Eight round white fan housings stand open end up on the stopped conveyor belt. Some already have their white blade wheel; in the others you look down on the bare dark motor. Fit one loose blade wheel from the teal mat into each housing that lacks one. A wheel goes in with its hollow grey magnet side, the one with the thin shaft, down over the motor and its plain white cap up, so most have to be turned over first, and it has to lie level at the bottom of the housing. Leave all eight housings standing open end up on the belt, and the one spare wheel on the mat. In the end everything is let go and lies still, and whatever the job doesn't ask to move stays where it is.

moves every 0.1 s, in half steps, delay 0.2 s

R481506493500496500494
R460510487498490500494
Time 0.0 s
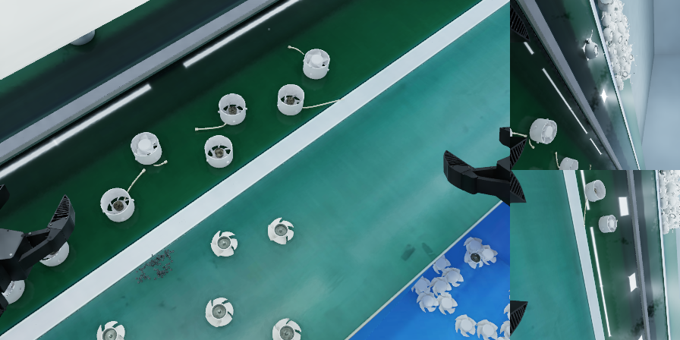C564 R584660336468557575592499540094e587657220 L424665320518529594598497482095e448657185

R422520472496482499488
R396524463497476497488e512500466
R377528457497472497488e514498466
R376530452497472497488
R370530451496472499488
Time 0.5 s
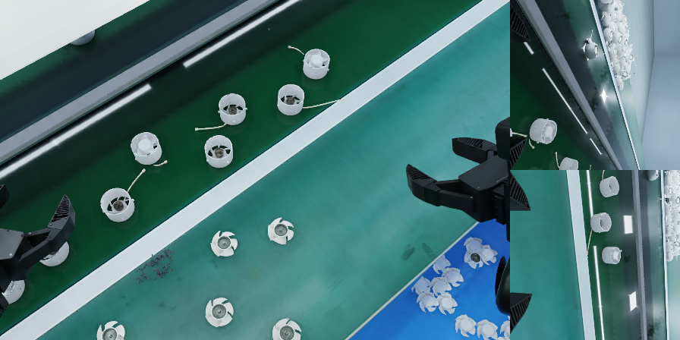C564 R567664331459559569585499552081e587657216 L424665320518529594598497482095e448657185

R370530451495472497488e508498494
R371530453497470497489e511498505
R375530454497470497493
R388532459496474499500
R402532465497478497500
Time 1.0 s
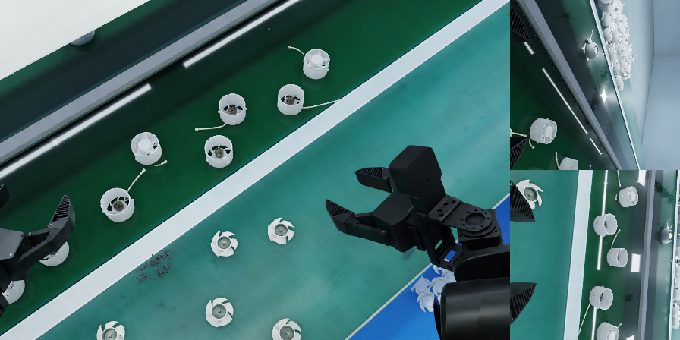C564 R534672319444562555569499572064e588657213 L424665320518529594598497482095e448657185

R438530477499484498500
R462524487498488500500e514498510
R487516495e517496508
R500506500
hold
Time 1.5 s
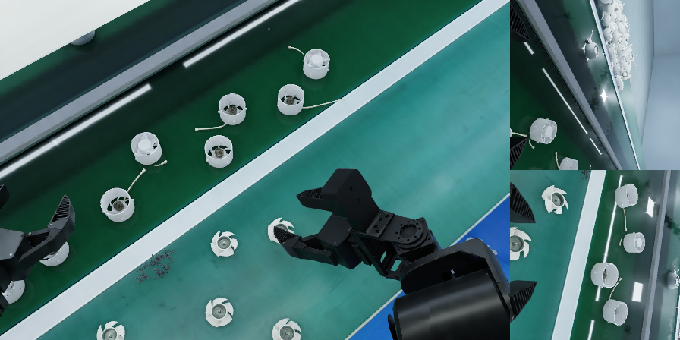C564 R516679312437564544557500582062e587657215 L424665320518529594598497482095e448657185

hold
R494506501500500500494
R487514501500502500494
R482524500500500500494
R481534495e505500495
R484540496e512498494
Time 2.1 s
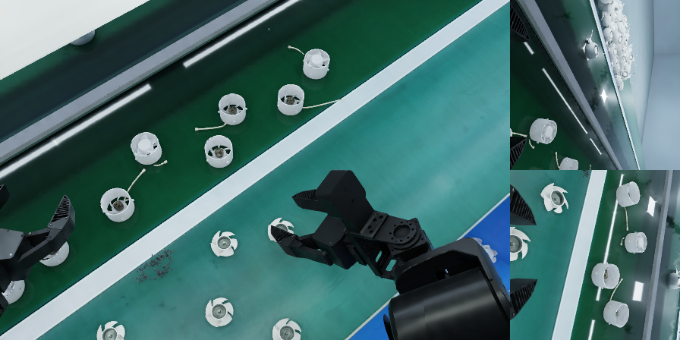C564 R515681313438564544558500582057e586657215 L424665320518529594598497482095e448657185

R493540496
R497530497
R499522496
R499512498e518496504
R500508498e521496507
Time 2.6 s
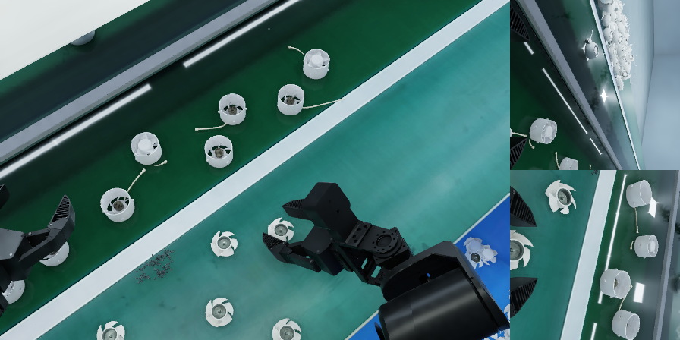C564 R512689312437565544557500582055e587657214 L424665320518529594598497482095e448657185

R503504503500500498494
R498502501500500500494
R498502500500500500488
R500500500500500500488e509498504
R498498500500500500488e509498504
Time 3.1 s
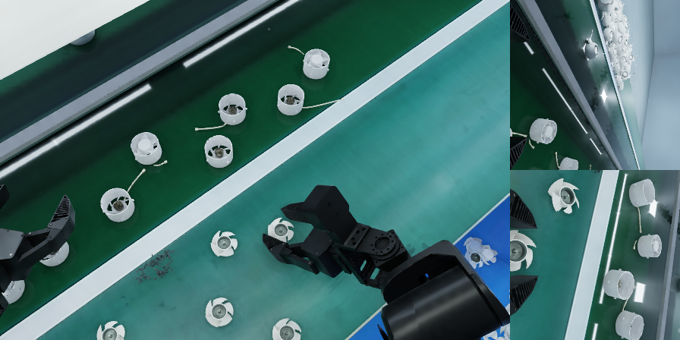C564 R512691312438565544558500582049e589657214 L424665320518529594598497482095e448657185

R502498500502500500488
R500498500502500500488
R500500500500500500488
R500500500500500500494
R500500500500500500494
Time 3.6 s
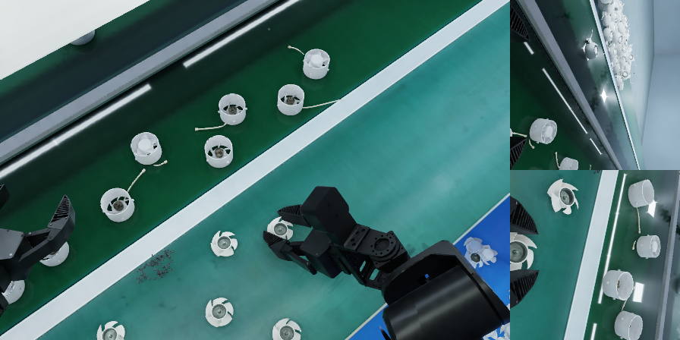C564 R512691312437564544558500582038e590656215 L424665320518529594598497482095e448657186

R501480502500500500494 L512496503498502491494
R501462504500500500504 L523490505498502481494
R497436512504492517500 L545476511498504465488
R494422515508486537500 L561470512494506454488e493504523
R508422527510486544500 L568460516496506448488e491504529
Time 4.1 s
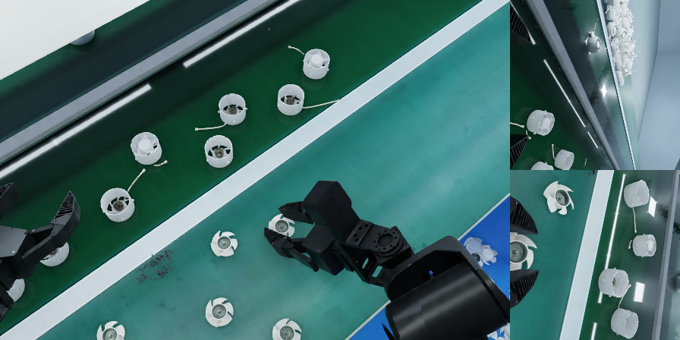C564 R511685312435562543556502583038e591656216 L428664321522529593597486481090e449657188

R508426527508484545500e522494503 L569466514494508447488
R509426531507484547500e518494521 L570464518494508445488
R508426535509482547500 L567460520494506445488
R503428538509482547500 L565462519495506443489e500502525
R499426539509484547500 L564470515492508445493
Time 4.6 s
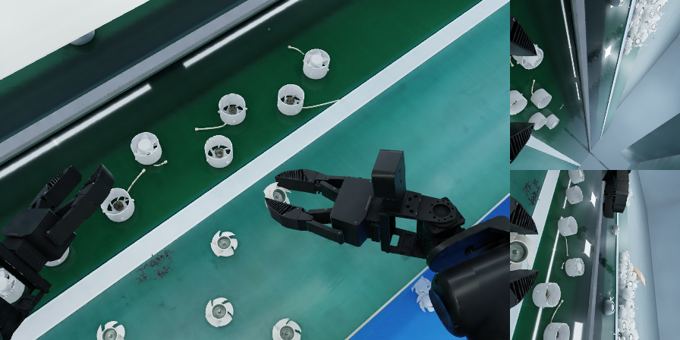C564 R510663317409525533537515592038e594655217 L447656324541518589576440477070e454659197

R495424538509484547500e481496561 L566478516490508446500
R493426537509482549500e483490572 L572472517492508445500e500500500
R487432538508480545500 L574474515493508443500e499500494
R477432538508480545500 L577480514490508444500
R468440532508484543500 L577482512490510444500
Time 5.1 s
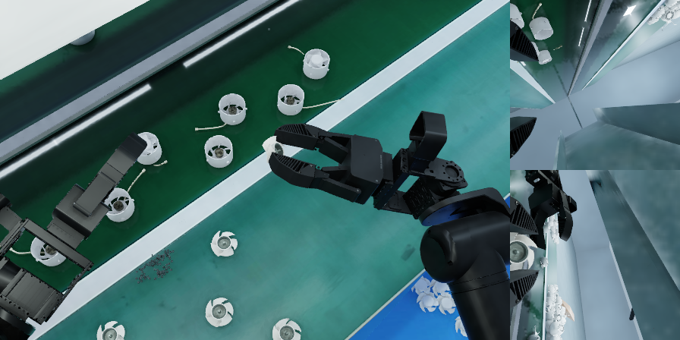C564 R509643325404479516512518598038e587655231 L465645329551497586534409477062e455659201

R463456528505486538500e448474572 L579478512492510445500e506500493
R468478515504488528500e471476555 L571484511491508451500e502500492
R470500505503492513500 L568488506492510457500
R484504500501496506500 L548494505494506472500
R494500501 L532496503496504483500e491500496
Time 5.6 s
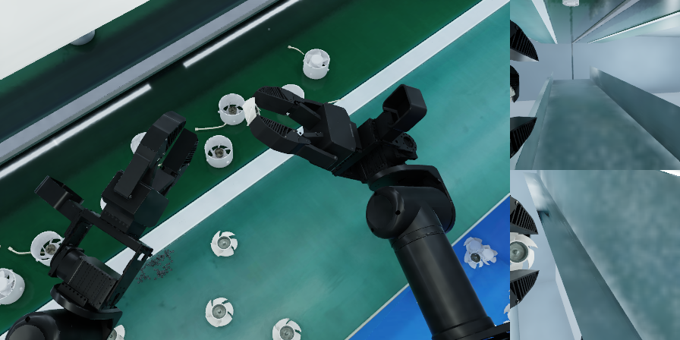C564 R501631331415448501494512599038e575650247 L483638332551477583484403483062e457659200

Re519496507 L514496501498502489500e482500496
Re519496507 L509504498
R497502497 L502504499
hold
hold
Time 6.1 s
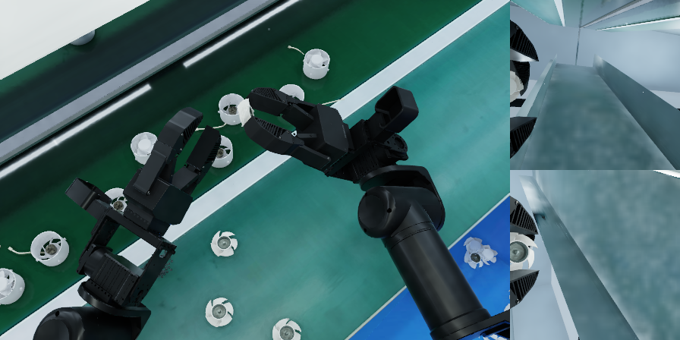C564 R500632331416446500493512599038e575649250 L488637333550473582472405485062e457659200

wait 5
L520494503500500500494
L538490505500500500494
L548484505502500500494e496500501
L542484504e481500502
L537486500
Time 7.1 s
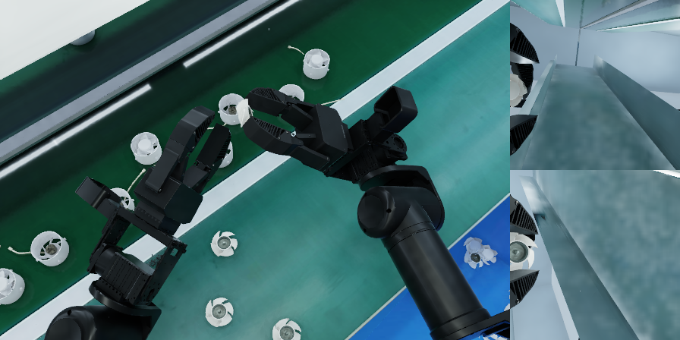C564 R500631331416446500492512599038e575649250 L492637334549473583472405486057e459659200

L529488501
L514492503e474498506
L508492502e460498505
L507494497500502502494
L507494497500502500494
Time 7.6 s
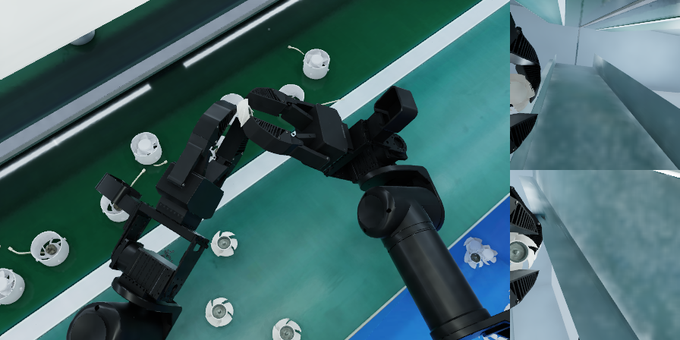C564 R500631331416446500492512599038e575649250 L498635334549473583472405486055e455659200

L502496500502500500488e476498505
L502496500502500500488e476498505
L504496499500502500488
L504498499500502500488
L504500501500500502488
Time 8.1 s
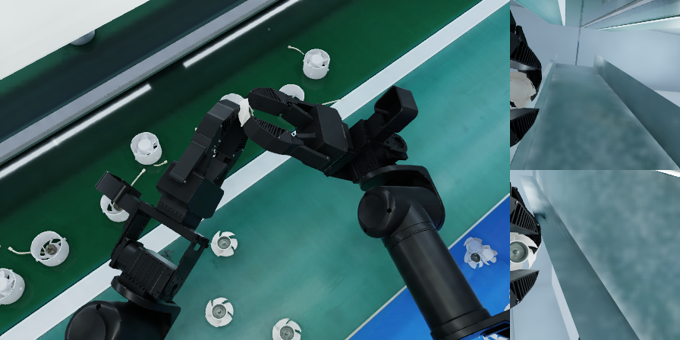C564 R500631331416446500493512599038e575649250 L499635334549473582472405485041e449659201

L504500501500500502488
L504500499500500502494
L502500499500500502494
L502500500500500502494
L504500501500502500504
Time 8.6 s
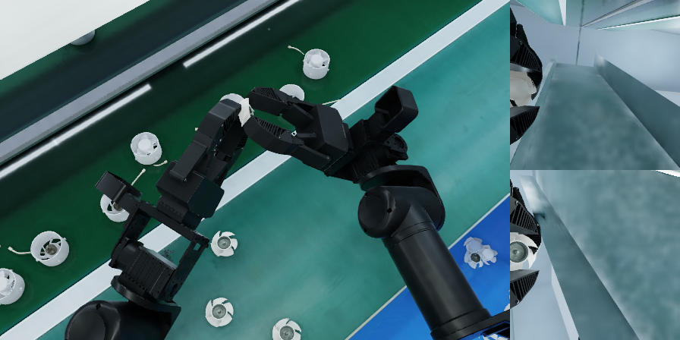C564 R500631331416446500493512599039e575649250 L499634334550473582472405485038e449659201

R500500500500500500523 L504500501
R500500500500500500523 L502502499
R514504491500500500518 L482506496e455492500
R530506485500500500507e548502489 L463510493e437488496
R524532458498504481500e587510461 L442520486496498524500
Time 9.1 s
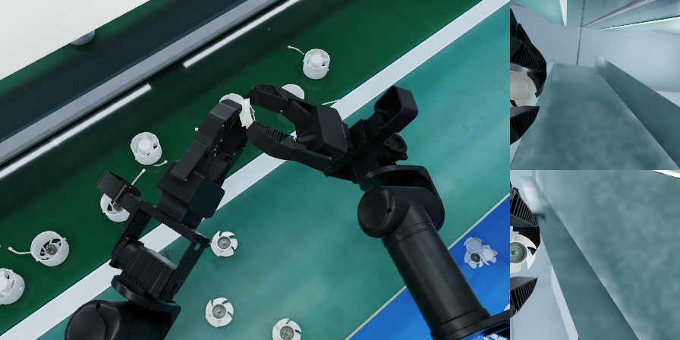C564 R500631331416446500492512599056e577649249 L499635334550473582472405486038e447658200

R506556432499506459500 L429524479494498544500
R493562414500504455500 L413524476493496554500
R485560414501504453500 L414526472493496556500
R479560415499504451500 L415528470491498555500
R479560415501504451500 L415528470491498555500
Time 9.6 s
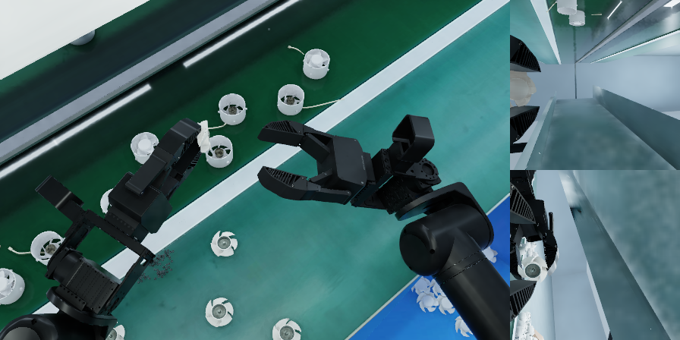C564 R503641318404471505501513599061e596650238 L482642329554494584503400491038e428652195

R476558416501504453500 L413528469493496556500
R475560416499504452500 L415530470491496555500
R472560417501504451500 L417532468491498555500
R472558419501504453500e517492488 L417530468491498555500
R471556421501504453500e497504497 L415532468491498557500
